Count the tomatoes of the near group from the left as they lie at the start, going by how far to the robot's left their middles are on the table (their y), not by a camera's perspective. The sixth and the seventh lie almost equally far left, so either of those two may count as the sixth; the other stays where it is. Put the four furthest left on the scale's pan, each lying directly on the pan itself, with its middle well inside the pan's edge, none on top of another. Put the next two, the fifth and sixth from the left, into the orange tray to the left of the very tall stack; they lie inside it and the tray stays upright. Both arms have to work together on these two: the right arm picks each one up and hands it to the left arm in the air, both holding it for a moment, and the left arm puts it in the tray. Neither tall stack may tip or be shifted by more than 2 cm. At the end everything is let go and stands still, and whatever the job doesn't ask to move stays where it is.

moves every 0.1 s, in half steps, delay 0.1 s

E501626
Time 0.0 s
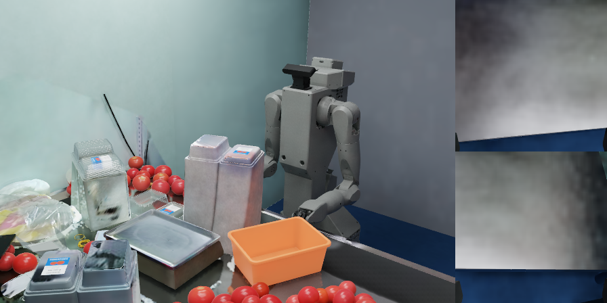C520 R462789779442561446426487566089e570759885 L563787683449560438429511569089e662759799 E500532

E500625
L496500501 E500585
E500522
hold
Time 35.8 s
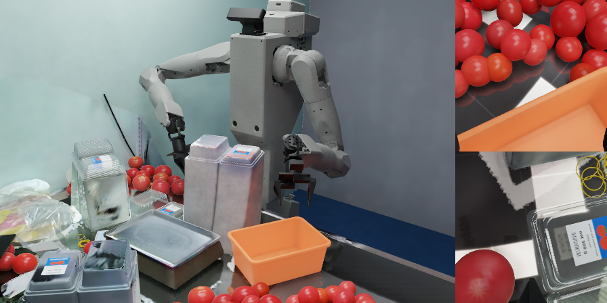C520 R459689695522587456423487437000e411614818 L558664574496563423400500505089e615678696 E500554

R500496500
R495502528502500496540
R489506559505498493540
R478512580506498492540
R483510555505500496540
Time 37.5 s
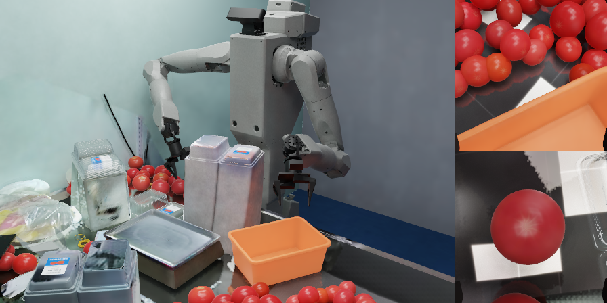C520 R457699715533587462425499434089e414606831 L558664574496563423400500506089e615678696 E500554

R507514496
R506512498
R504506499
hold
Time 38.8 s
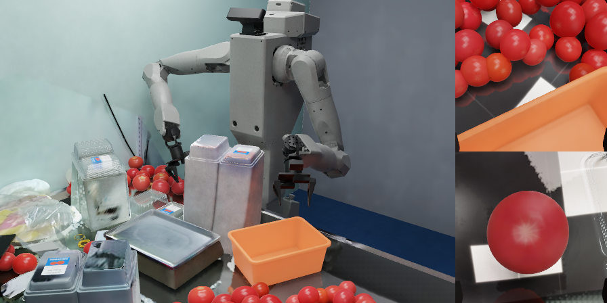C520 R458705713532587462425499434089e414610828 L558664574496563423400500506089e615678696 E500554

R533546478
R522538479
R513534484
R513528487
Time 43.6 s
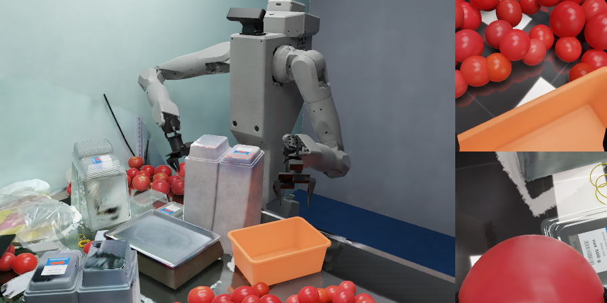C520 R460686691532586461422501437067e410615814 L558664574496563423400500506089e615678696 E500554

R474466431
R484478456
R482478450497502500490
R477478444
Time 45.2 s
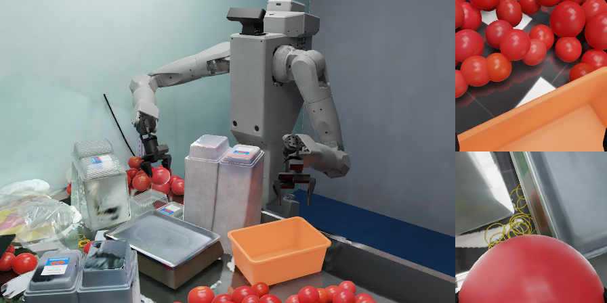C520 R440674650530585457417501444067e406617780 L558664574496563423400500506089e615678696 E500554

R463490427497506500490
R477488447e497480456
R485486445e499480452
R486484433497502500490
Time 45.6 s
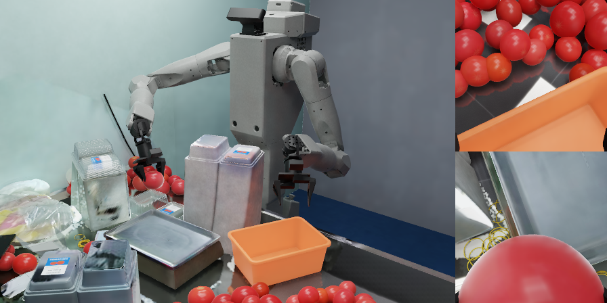C520 R436675640530585456416501445067e407616771 L558664574496563423400500506089e615678696 E500554

R472488416496506501490
R488488442
R495492444
R498496434499502498490e513488437
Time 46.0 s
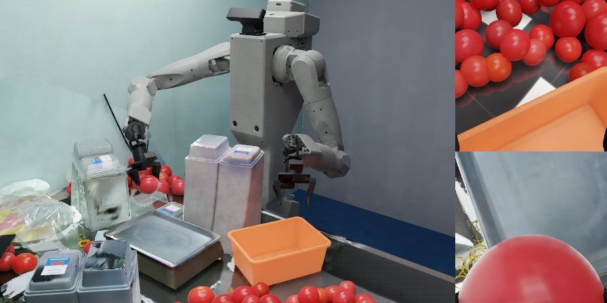C520 R433674629529584455415501447067e408616761 L558664574496563423400500506089e615678696 E500554

R485498416497506500490
R498486442
R508488441
R513500434499502498490
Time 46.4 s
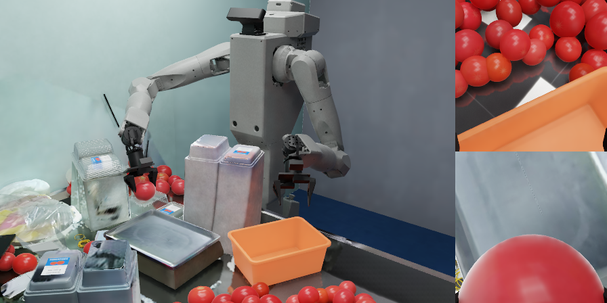C520 R431675618528584453414500449067e411615751 L558664574496563423400500506089e615678696 E500554

R502508421
R511500444
R521498444497500500490
R522502435
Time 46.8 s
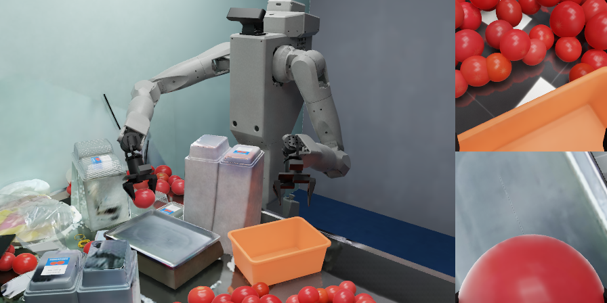C520 R433677606528584453413501450067e416616739 L558664574496563423400500506089e615678696 E500554

R510512424497506500490
R518504446
R525506448
R526514440e543496439
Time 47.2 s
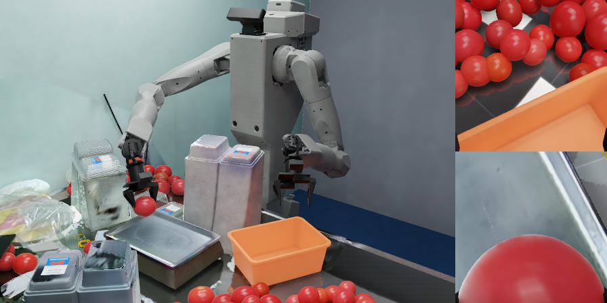C520 R435680596527583452412501452067e423618729 L558664574496563423400500506089e615678696 E500554

R509526430498506501490
R516506448
R523520465
R513540479
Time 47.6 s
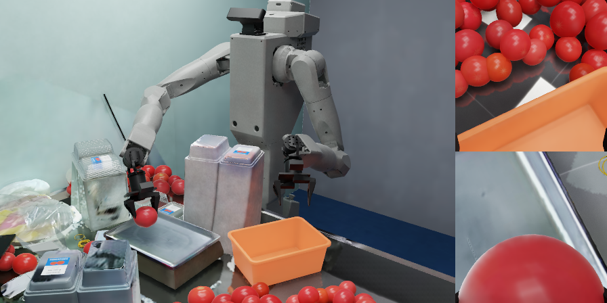C520 R438684586526583451412500453067e431619719 L558664574496563423400500506089e615678696 E500554

R499554486
R498550491
R505528493
R506520495
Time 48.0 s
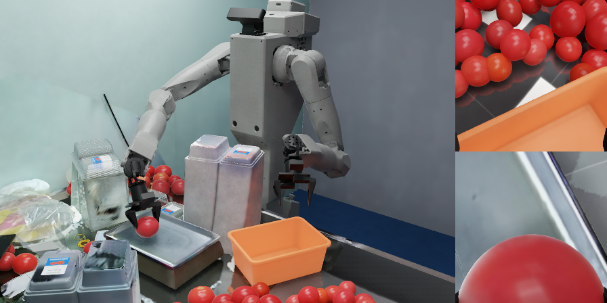C520 R437694584526583451411500454067e436621715 L558664574496563423400500505089e615678696 E500554

R506510492
R505512493
R502516499
R500516500
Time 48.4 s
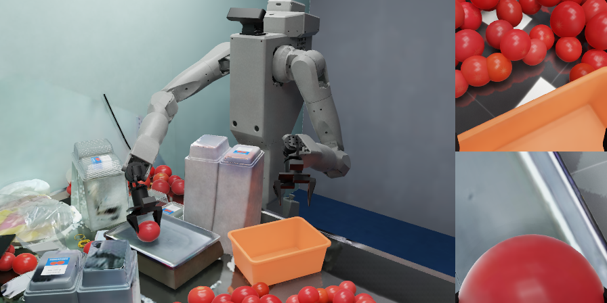C520 R438697583526583450411500454067e438623714 L558664574496563423400500505089e615678696 E500554

R500510500
R502508499
R502510499
R503510497
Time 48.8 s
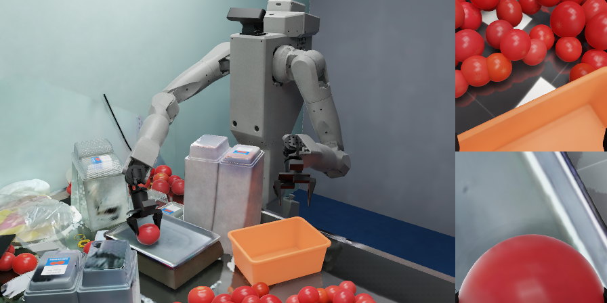C520 R438699583526583450411500454067e440624713 L558664574496563423400500505089e615678696 E500554

R502506499499502498524
R503504500500502500524
R501502502500500500517
R500504503
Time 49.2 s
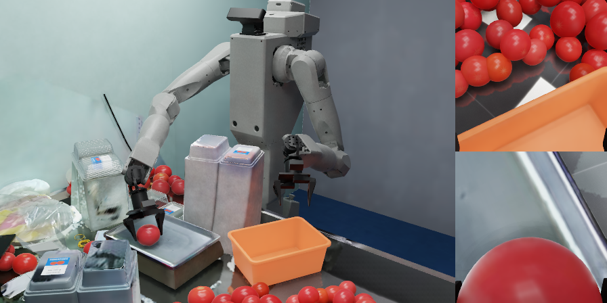C520 R438699582527582449411500454088e440624712 L558664574496563423400500505089e615678696 E500554

R500504503
R500504503
R500504503
R500504503
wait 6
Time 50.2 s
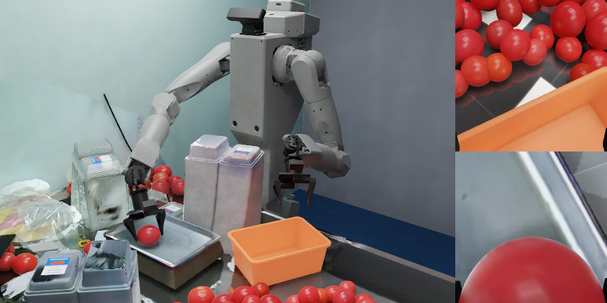C520 R438699582527582449411500454089e440624713 L558664574496563423400500505089e615678696 E500554

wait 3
R496486508
R492474515
R488456520
R476448525
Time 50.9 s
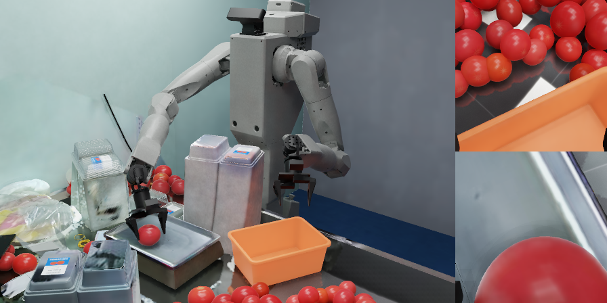C520 R440699583528582450412501453089e439624714 L558664574496563423400500505089e615678696 E500554

R472426523
R475410520500500503500
R478400539501496504500
R476396559499494506500
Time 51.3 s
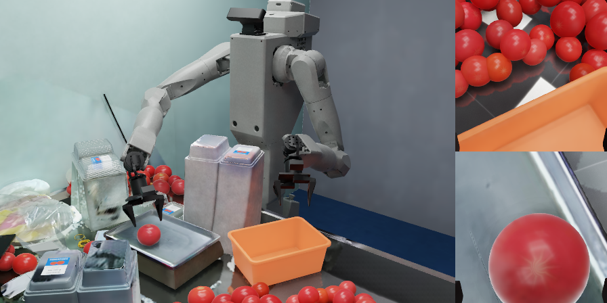C520 R437687589527583451412501453089e429619722 L558664574496563423400500505089e615678696 E500554

R472418570499496506500
R467444574502498506500
R473458571502498506500
R487474547
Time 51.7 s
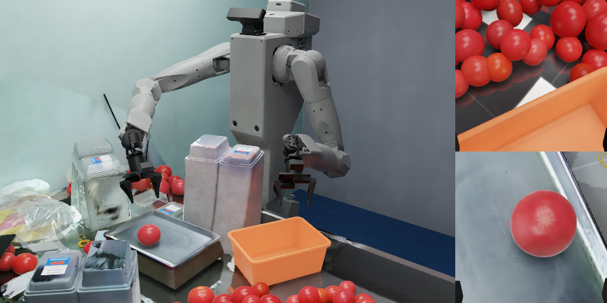C520 R433671601525584452414498450089e417613734 L558664574496563423400500505089e615678696 E500554

R488476549503496503500
R489474559504496505500
R492464572502494506500
R480470548
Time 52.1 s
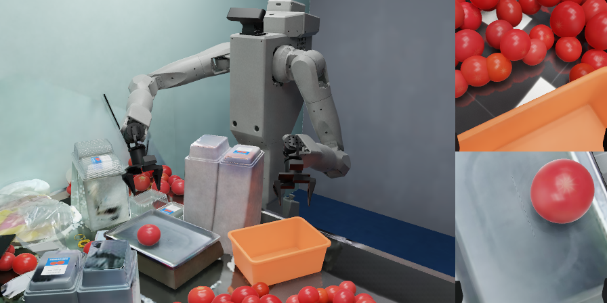C520 R434669612525586455415497447089e412610743 L558664574496563423400500505089e615678696 E500554

R478474549499498506500
R486478561501496504500
R497474575501494504500e468460565
R487480553e476460546
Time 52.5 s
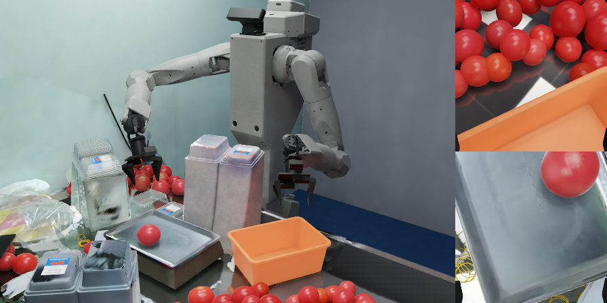C520 R432665623524587456417495444089e407607753 L558664574496563423400500506089e615678696 E500554

R481476549501498504500
R488474557501496507500
R499476574501494507500
R493486555
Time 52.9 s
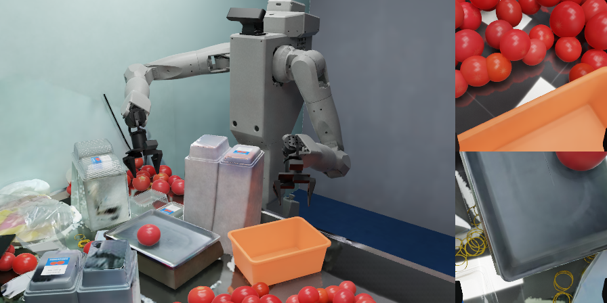C520 R430662634522588458419493442089e403601763 L558664574496563423400500506089e615678696 E500554

R489492556504498505500
R494496565502496506500
R507492577502494506500
R497490552
